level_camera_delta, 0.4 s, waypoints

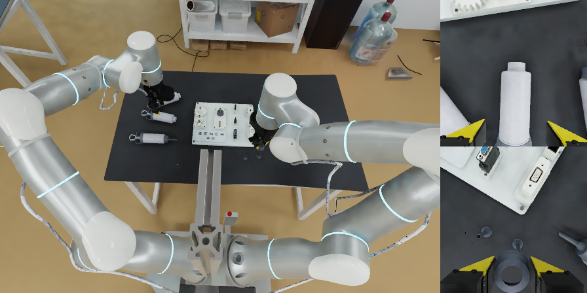R 197 919 534, 0 100 0, 88 0 47, 32. L -264 942 741, 0 100 0, -22 0 -97, 58. Camera 1034, 2 87 49, 100 -3 0

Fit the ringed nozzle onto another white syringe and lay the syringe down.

R513506489500500501488 L500500500500500500501
